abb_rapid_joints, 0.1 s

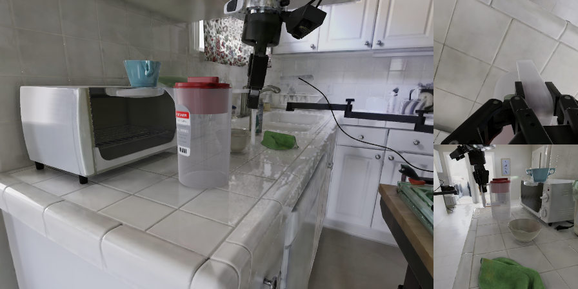R joints 7 -11 3 -135 1 130 -5, 487 89 177, 8 2 -100, -24 97 0, 31. Camera 394 609 215, 30 -92 -24, -95 -32 1
MoveAbsJ [6.5,-11.0,3.4,-135.5,1.5,130.0,-5.3], vmax, fine, tool0;
g_MoveTo 30.5;

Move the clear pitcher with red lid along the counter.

MoveAbsJ [6.5,-12.5,3.3,-136.1,1.6,129.1,-5.5], vmax, fine, tool0;
g_MoveTo 0.0;
